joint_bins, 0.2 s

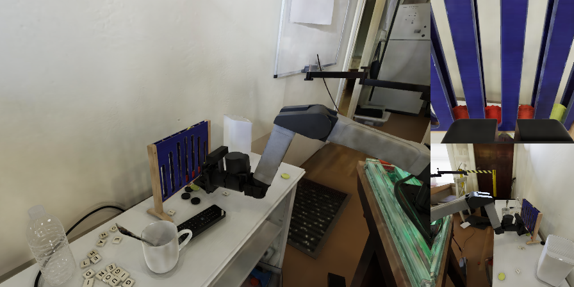R joints -4 165 90 67 9 1, 629 -65 30, 97 -22 -13, -22 -98 0, 0. Camera 318 567 504, 32 -85 -41, -94 -35 0

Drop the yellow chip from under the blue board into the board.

128 131 130 128 128 128 0
